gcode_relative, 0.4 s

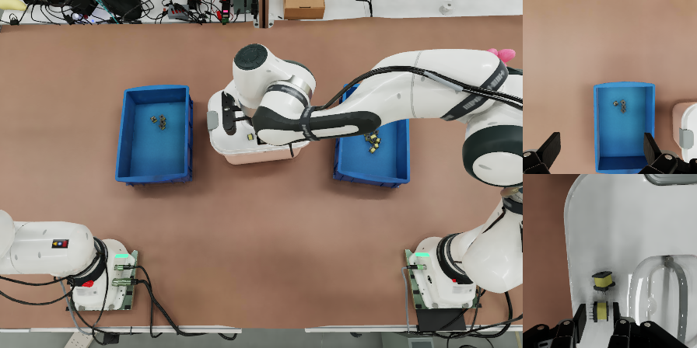R 356 24 180, 1 -6 -100, 100 10 0, 33. L 569 474 472, 4 -4 -100, 4 -100 4, 90. Camera -87 23 1040, 35 0 -94, 0 -100 -1

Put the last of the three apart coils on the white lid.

T1 G91 G1 X14.0 Y-39.6 Z50.3 A-1.7 B-0.7 C3.5 S44.6
